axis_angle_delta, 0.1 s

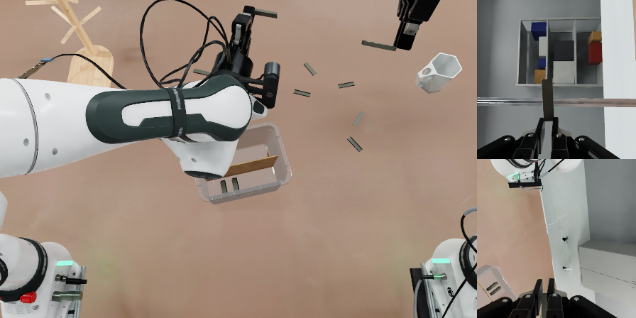R 284 -228 550, -70 19 -69, -68 13 72, 11. L 468 4 403, 97 -25 2, 2 0 -100, 13. Camera -93 20 1037, 36 1 -93, -1 -100 -1

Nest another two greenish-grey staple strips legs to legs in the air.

right position: 0.6 0.4 -0.6; rotation: -0.59 0.40 -0.70 2.6; gripper: 0.0
left position: -1.3 -3.6 1.8; rotation: -0.36 -0.93 -0.12 7.9; gripper: 0.0
